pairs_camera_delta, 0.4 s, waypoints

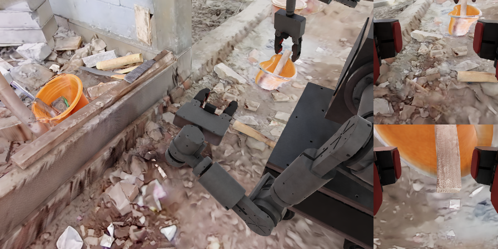R 636 -445 1663, 24 55 80, -61 -56 56, 106. L 137 -104 1094, 38 -43 82, 87 48 -15, 106. Camera 1058, 2 -71 -70

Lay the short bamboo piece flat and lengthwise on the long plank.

R: position x=-29 y=-15 z=-60 rotation rx=-1.1 ry=-3.8 rz=-3.9 | L: position x=+0 y=+0 z=+0
